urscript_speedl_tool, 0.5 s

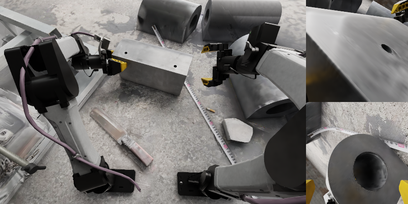R 198 420 352, -48 68 56, 8 67 -74, 94. L -137 445 406, 95 20 23, 29 -45 -85, 94. Camera 559, -1 91 42, 100 2 0

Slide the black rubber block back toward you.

speedl(in_tool([0.000, 0.000, 0.000, 0.00, 0.00, 0.00]), a=5) # right
rq_move(1) # right
speedl(in_tool([-0.004, -0.017, -0.006, 0.04, -0.02, 0.10]), a=5) # left
rq_move(0) # left
